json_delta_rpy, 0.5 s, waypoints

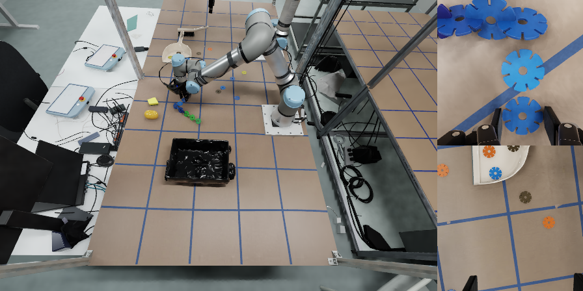R 495 -238 373, 9 -6 -99, -13 -99 5, 88. L 670 217 15, -1 0 -100, 82 -57 -1, 44. Camera 460 1130 1018, -3 -48 -88, -100 -1 5

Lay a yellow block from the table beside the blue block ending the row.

{"left": {"position": {"x": 11.4, "y": -15.7, "z": 35.6}, "rotation": {"roll": 0.0, "pitch": -0.2, "yaw": 0.0}}}
